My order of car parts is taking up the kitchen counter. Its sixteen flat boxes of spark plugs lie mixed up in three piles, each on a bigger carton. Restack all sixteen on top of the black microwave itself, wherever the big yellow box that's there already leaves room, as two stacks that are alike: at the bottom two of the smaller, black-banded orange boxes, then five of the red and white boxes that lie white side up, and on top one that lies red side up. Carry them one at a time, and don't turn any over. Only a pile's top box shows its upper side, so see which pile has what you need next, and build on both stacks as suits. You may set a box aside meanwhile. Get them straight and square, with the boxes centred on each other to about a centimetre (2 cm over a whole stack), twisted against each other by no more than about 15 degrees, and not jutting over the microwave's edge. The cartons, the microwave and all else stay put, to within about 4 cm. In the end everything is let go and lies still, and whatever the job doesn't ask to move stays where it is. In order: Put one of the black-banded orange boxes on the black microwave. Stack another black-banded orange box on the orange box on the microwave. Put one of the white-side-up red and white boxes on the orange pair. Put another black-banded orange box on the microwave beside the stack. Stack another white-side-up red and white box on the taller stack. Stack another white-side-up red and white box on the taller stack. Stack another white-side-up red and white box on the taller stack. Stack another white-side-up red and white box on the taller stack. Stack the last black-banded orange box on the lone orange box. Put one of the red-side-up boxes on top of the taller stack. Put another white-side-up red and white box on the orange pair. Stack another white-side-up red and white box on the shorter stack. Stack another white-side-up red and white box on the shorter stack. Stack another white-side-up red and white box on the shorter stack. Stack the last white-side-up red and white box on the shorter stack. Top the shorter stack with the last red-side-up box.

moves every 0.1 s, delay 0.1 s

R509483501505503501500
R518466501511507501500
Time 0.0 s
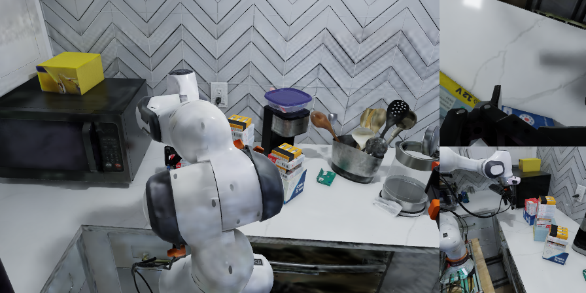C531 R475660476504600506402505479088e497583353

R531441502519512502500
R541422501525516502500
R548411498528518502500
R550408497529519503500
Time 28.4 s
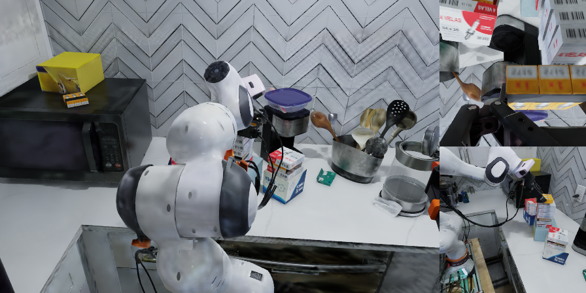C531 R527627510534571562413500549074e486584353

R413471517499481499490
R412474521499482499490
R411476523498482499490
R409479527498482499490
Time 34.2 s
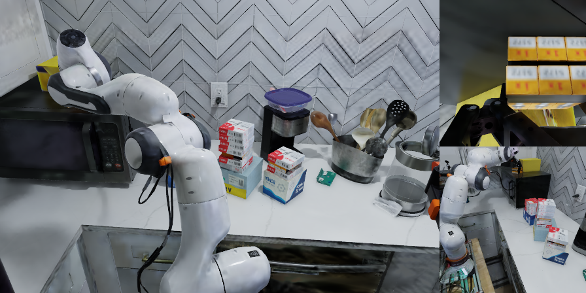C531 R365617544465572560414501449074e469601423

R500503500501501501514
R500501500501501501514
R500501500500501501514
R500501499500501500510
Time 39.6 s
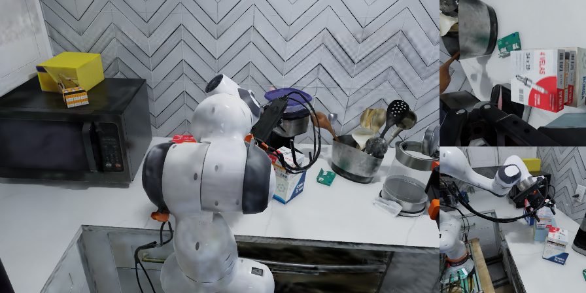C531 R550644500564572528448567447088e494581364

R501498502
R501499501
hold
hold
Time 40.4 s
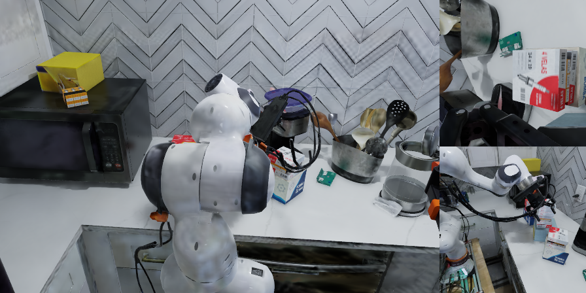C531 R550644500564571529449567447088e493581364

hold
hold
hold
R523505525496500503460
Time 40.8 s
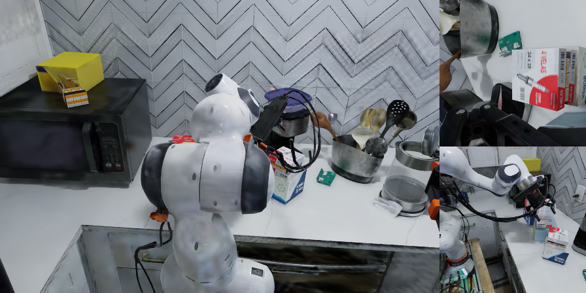C531 R550644500564572529449567447088e494581365

R545510549492500506460
R560517565489500509460
R567525574488500510460
R560532571489500509460
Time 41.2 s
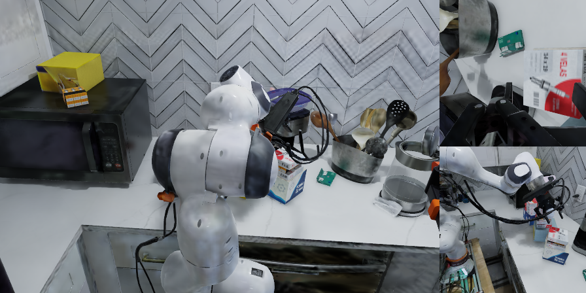C531 R560645509558577524445560442061e497580376

R551534565491500507467
R537536550494500503476
R526537537496500501486
R513531521498500500495
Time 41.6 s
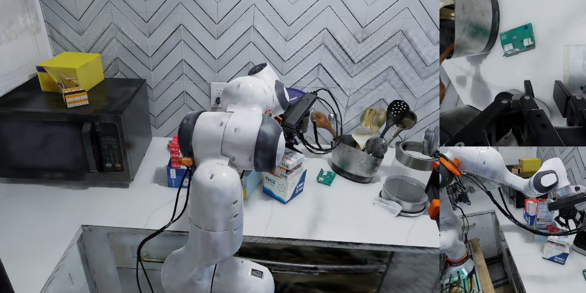C531 R575656525552584517440550437026e504584400

R504524510
R495511497
R489503488
R483499481
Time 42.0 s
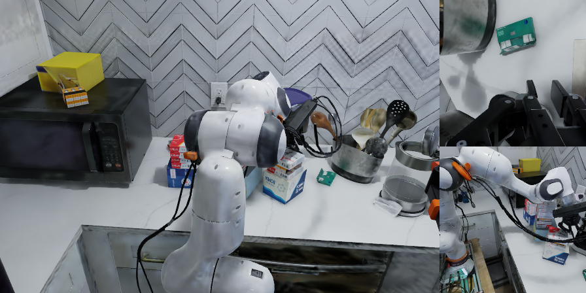C531 R576664528551584516440548436023e506586406

R477497475
R474496473
R474495472502501498500
R480496476502501498500
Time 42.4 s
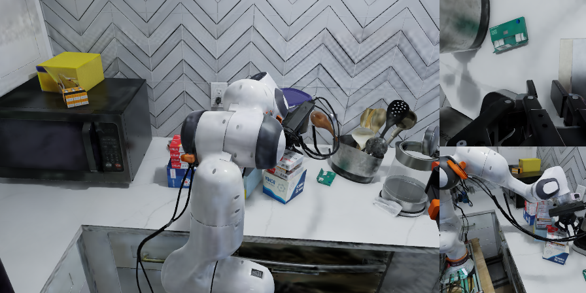C531 R572664525551585516440548436023e505585402

R485497481
R490483485505502495506
R492469487508502491506
R475463471515502485519
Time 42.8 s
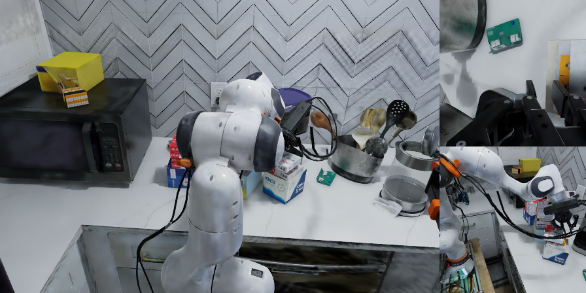C531 R570661522552583518441550437027e503583396

R457464452520501481514
R443476437523500479524
R436487428524500480515
R444507432525499480514
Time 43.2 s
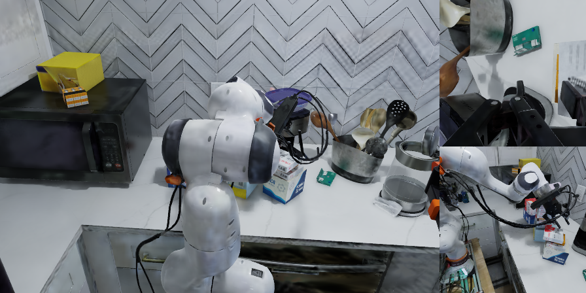C531 R561650515568568530453570447047e498580382

R456521440525499480508
R472536454523499482500
R483543467522499484500
R497541483518499487500
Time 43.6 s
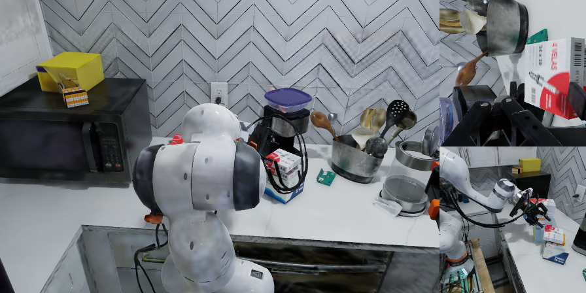C531 R548655501579544543470589465057e490581365

R507535495516500489500
R514521508513500491500
R518511517510500493500
R516503519507500496492
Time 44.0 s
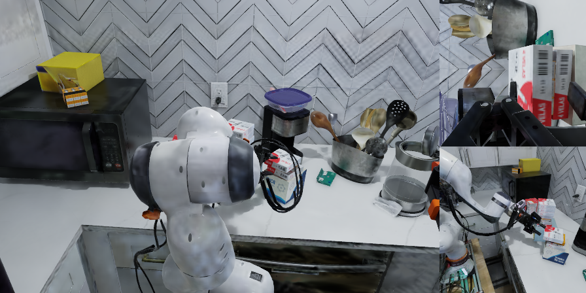C531 R549665498583528548481595477057e488581369

R514498520505499498492
R509496516504499499460
R505496511504499499460
R502495506504499499460
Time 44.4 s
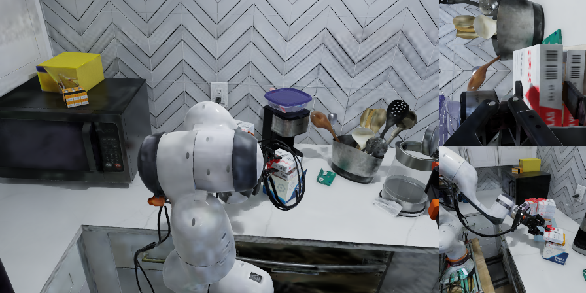C531 R553665502584525548483596479042e490580375

R500494503503499499462
R499489502503498499471
R498487500503498499471
R497477498503498499472
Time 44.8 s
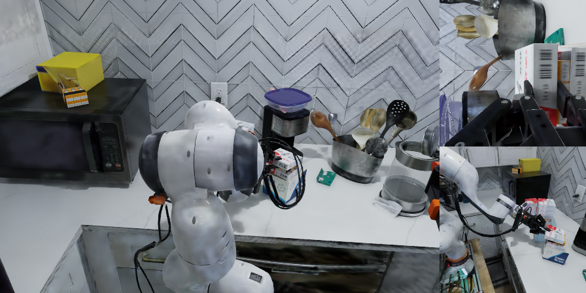C531 R553665503584525548482596480028e490580375

R496468497
R495458495
R494452493501499500475
R495460493501498500475
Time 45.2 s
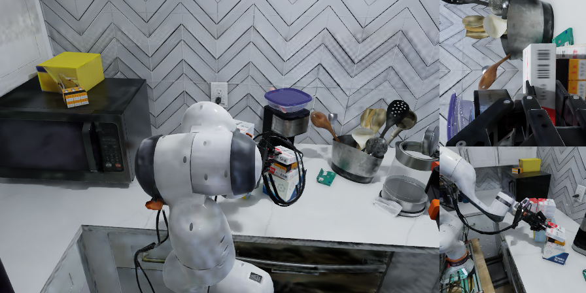C531 R553658503584524548483597481025e489580372

R495472494501498500475
R496485495
R497493496
R497496497
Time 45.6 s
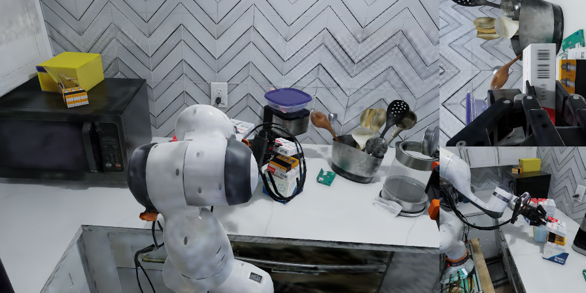C531 R552650503585523548484597482024e487581367

R497496497
R497496496
R497496496
R497497497
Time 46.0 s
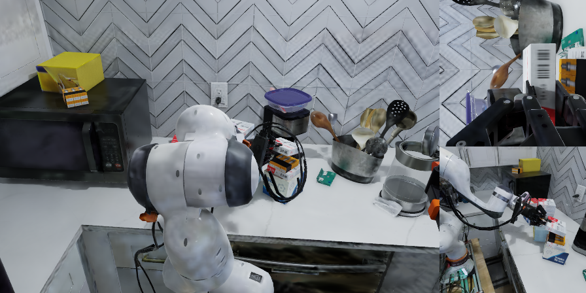C531 R552650502584524549483597482024e487581366

R498498498
hold
hold
hold
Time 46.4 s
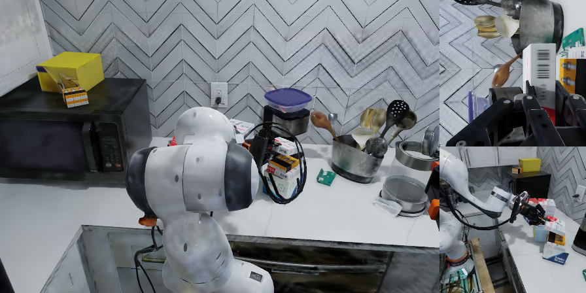C531 R551649501584524549483597482024e487581364

R501501501
R501500502
R491484501499496500490
R481468501499492500490
R464446500498488500490
R451430499498485500490
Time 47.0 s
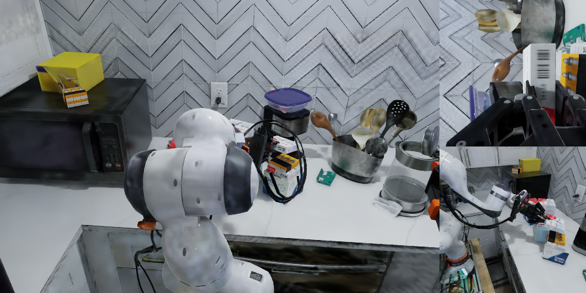C531 R549646502581525553484597479024e487582360

R439424499498483500490
R433425500498482500490
R428433503497482500490
R425441506496482500490
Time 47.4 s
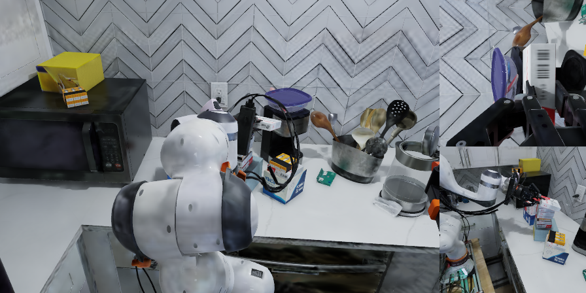C531 R531624503571526566489596475024e486587346

R421449511495482501490
R419455515495481501490
R416461519495482501490
R413466522495482501490
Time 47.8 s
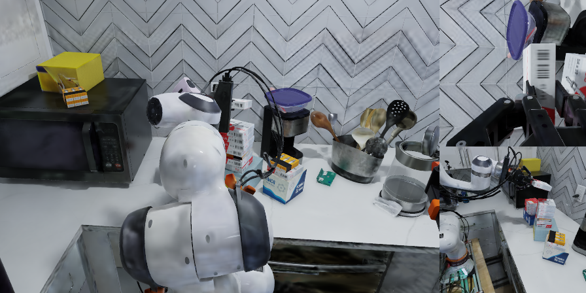C531 R507608504556528578494595470024e491589338

R410471524494482501490
R407476528494483500490
R405480531494483500490
R404484533493483500490
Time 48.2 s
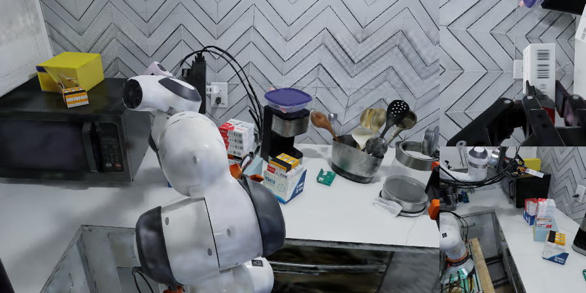C531 R480597507539531587501594466024e495588341

R403488534493483501490
R402490535493483501490
R400493536493483501490
R398496537493482501490
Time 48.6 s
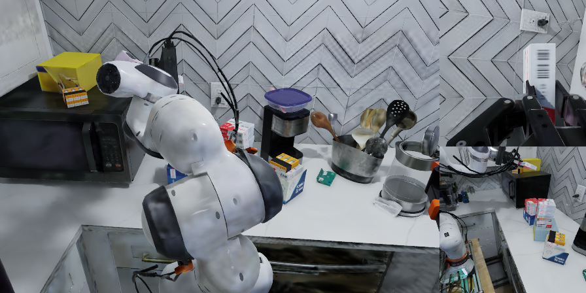C531 R453592513522534591509593463024e496584352

R396499537493482501490
R395501538493482502490
R395503538493481502490
R394505539493481502490
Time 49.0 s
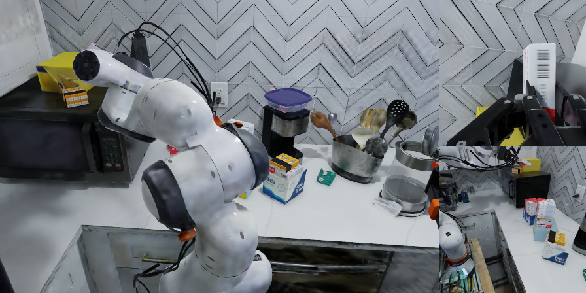C531 R426591519506538592517591461024e493581367

R394508539493481502490
R393510539493481503490
R397513538494485503490
R401514536495490503490
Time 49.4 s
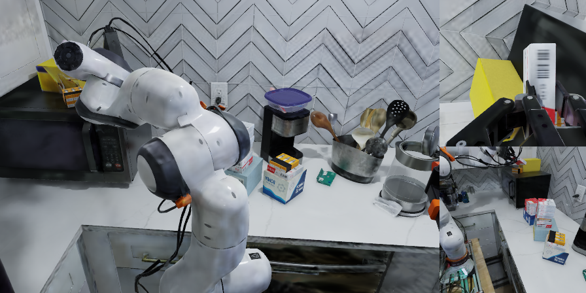C531 R398592526488542590525589462024e487581385

R417514532496495503490
R431513529496499503490
R454518525497501503490
R472522522497503503490
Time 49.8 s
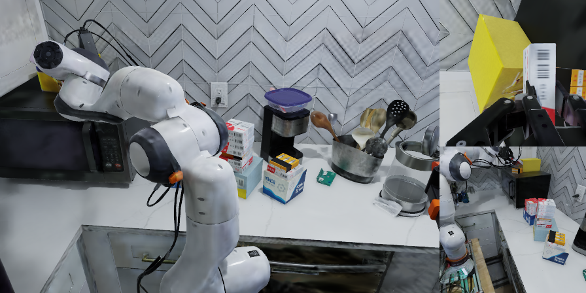C531 R375596532480544588529588462024e478586401

R486518517497504504490
R493512513498504504490
R495506508498504504490
R496503506498504503490
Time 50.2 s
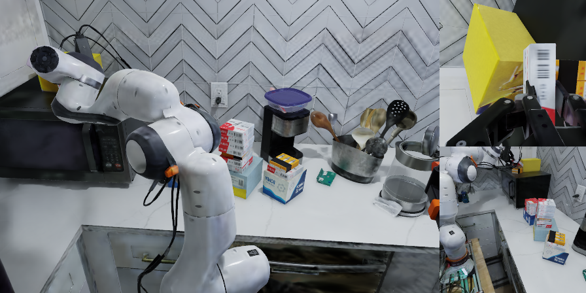C531 R371600535480545587529588462024e475589406

R496504505498504503490
R496505505498503503490
R495505505498503503490
R496504504498502502490
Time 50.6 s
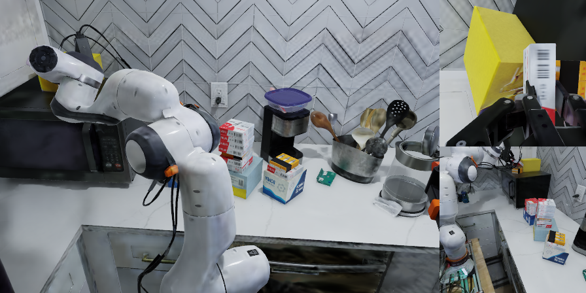C531 R371600536481545587527588461024e475589407

R497502503
R498500502
hold
hold
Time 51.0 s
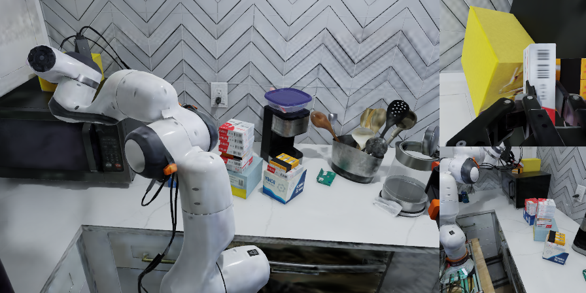C531 R370601537482546587525588459024e474590409

hold
R501500498
R501501498
R501501498
R501503499
R501506499
R501507500
R501508499
R502507497501500499540
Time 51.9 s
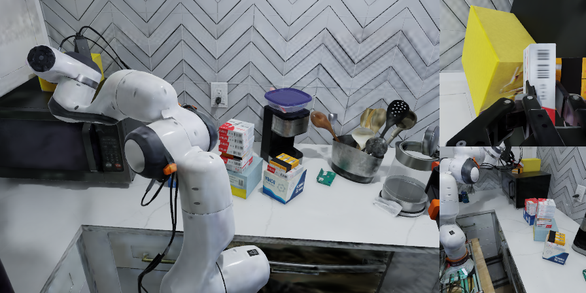C531 R369601537482546587525588459024e474591409

R504506494501500500540
R507504489500500500540
R511504483500500500536
R519505478500499500527
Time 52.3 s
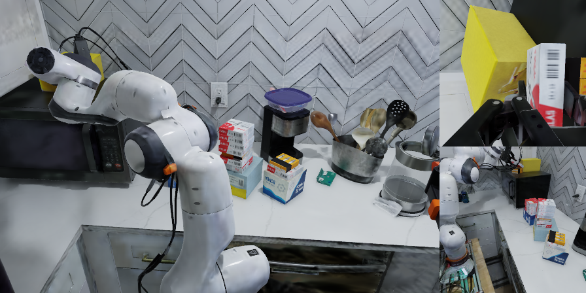C531 R369602537482545587526588460045e474590408

R527505474500499500518
R525506481500499501509
R521507488
R510510502
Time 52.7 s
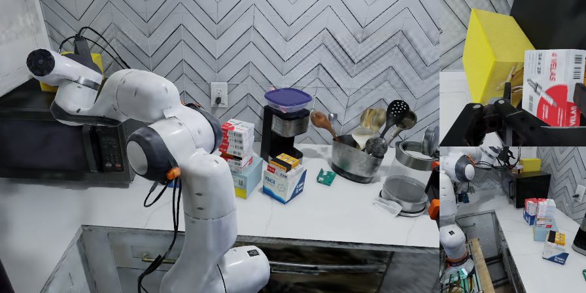C531 R372600532482544588527588461068e476588404

R500512513
R494512519497499502500
R490511522498499502500
R491509518
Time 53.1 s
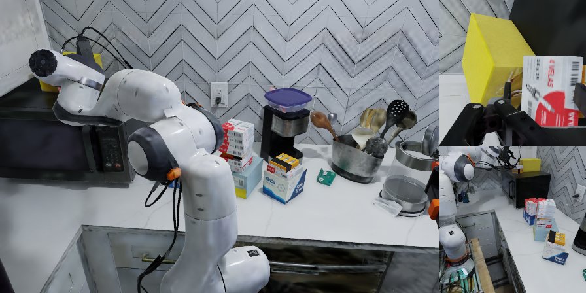C531 R374601534483544588526588461068e477588404

R493508513
R494506508
R495505505
R496506503
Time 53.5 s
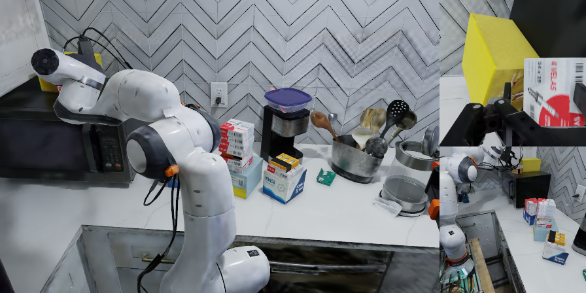C531 R373602537483545588524588460068e475589407

R497505503
R498505502
R499503502
hold
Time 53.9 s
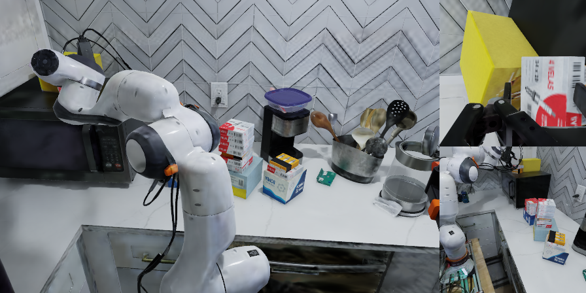C531 R372603537482545587525588460068e475590408

hold
hold
hold
R504497493
